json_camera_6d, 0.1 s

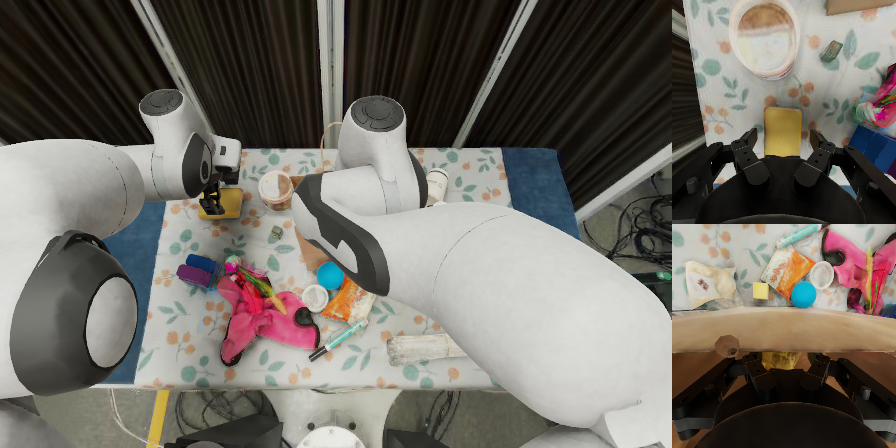R 27 -25 795, -8 36 93, -99 11 -13, 70. L -274 -70 919, 3 39 92, 0 92 -39, 80. Camera 879, -2 -39 -92
{"right": {"position": [0.027, -0.025, 0.795], "rotation": [0.150, 0.926, -0.348, -0.986, 0.111, -0.128], "gripper": 0.070}, "left": {"position": [-0.274, -0.070, 0.919], "rotation": [1.000, -0.009, -0.024, -0.001, 0.920, -0.391], "gripper": 0.080}}

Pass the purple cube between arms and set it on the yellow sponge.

{"right": {"position": [0.027, -0.044, 0.745], "rotation": [0.152, 0.920, -0.362, -0.988, 0.132, -0.080], "gripper": 0.070}, "left": {"position": [-0.273, -0.076, 0.894], "rotation": [1.000, -0.009, -0.023, -0.001, 0.920, -0.392], "gripper": 0.080}}
